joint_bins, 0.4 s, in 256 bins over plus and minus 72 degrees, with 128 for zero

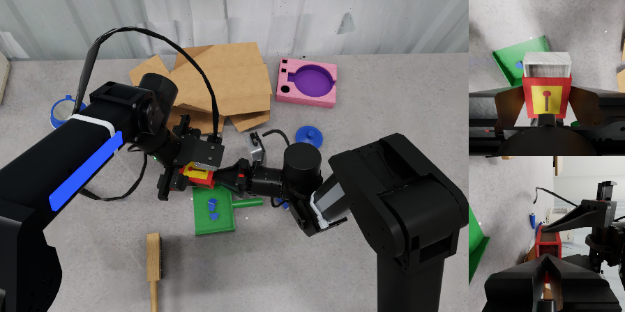R joints 14 129 41 69 -56 73, 362 -13 116, 31 93 -18, 7 17 98, 0. L joints -23 127 98 -57 23 86, 376 22 114, -13 -39 -91, 95 -32 0, 52. Camera 139 -20 740, 38 -6 -92, -12 -99 1

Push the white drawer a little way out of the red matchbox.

112 117 116 119 113 116 111 128 128 129 127 129 128 125
